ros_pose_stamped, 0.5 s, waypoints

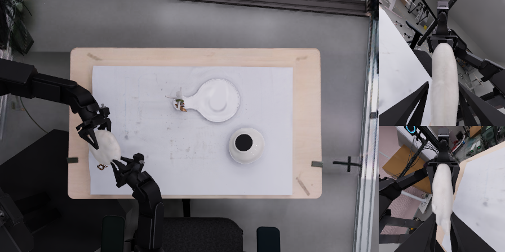R 388 -32 170, -23 93 -28, 70 -4 -71, 19. L 385 36 161, -14 -99 -5, -70 7 71, 54. Camera 623 -142 1515, 3 4 -100, 82 -57 0
right_pose: {position: {x: 0.3883, y: -0.0320, z: 0.1702}, orientation: {x: -0.706, y: -0.373, z: -0.148, w: 0.583}}
right_gripper: {position: 0.0189}
left_pose: {position: {x: 0.3846, y: 0.0357, z: 0.1613}, orientation: {x: 0.648, y: -0.325, z: 0.216, w: 0.654}}
left_gripper: {position: 0.0544}

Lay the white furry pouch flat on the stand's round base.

right_pose: {position: {x: 0.4197, y: -0.0744, z: 0.1722}, orientation: {x: -0.727, y: -0.338, z: -0.184, w: 0.568}}
right_gripper: {position: 0.0000}
left_pose: {position: {x: 0.3932, y: 0.1020, z: 0.1713}, orientation: {x: 0.644, y: -0.333, z: 0.257, w: 0.639}}
left_gripper: {position: 0.0549}
